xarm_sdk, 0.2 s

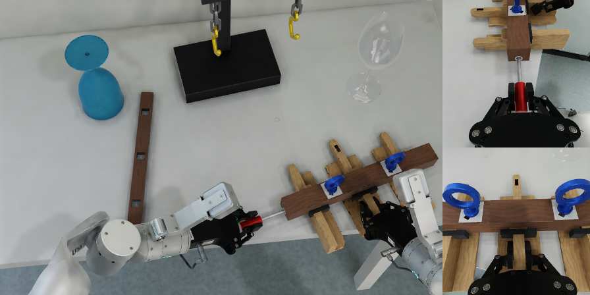R 474 -229 28, 78 28 -56, 33 -94 -1, 14. L 453 -17 43, 28 -85 -45, -95 -32 0, 15. Camera 93 53 1040, 45 -2 -89, -5 -100 0
right.set_servo_cartesian([474.0, -229.1, 28.0, -179.4, -55.6, 18.9])
right.set_gripper_position(178)
left.set_servo_cartesian([452.9, -17.4, 43.0, -179.5, -63.2, -72.0])
left.set_gripper_position(185)

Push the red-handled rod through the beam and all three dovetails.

right.set_servo_cartesian([470.9, -230.1, 27.0, -179.5, -55.6, 18.9])
right.set_gripper_position(0)
left.set_servo_cartesian([448.9, -18.4, 43.0, -179.5, -63.3, -72.1])
left.set_gripper_position(0)
